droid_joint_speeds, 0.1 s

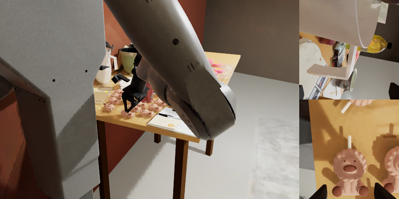R joints -4 -41 49 119 34 -41 71, 291 -41 43, -7 33 -94, 98 20 -1, 48. L joints -29 -10 9 -126 88 14 -26, 451 243 170, 94 -1 -35, 35 2 94, 89. Camera -379 -664 475, 72 57 -40, 62 -78 1

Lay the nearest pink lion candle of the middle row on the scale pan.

[0.11, 0.11, -0.07, -0.10, 0.19, 0.12, 0.02, 0.47, 0.00, 0.00, 0.00, 0.00, 0.00, 0.00, 0.00, 0.01]
